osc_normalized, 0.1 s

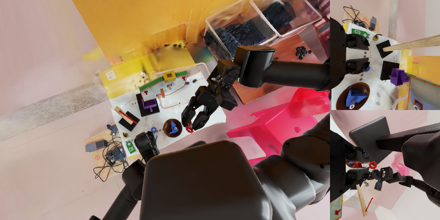R 211 -112 283, -37 65 -66, 65 69 32, 21. L 290 85 48, 66 4 -75, 4 -100 -2, 29. Camera 158 26 900, 24 -13 -96, -45 -89 1

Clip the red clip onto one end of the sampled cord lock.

[0.005, 0.034, 0.065, 0.051, 0.070, -0.074, 1.00, -0.033, 0.016, -0.001, -0.008, 0.040, 0.027, 0.28]
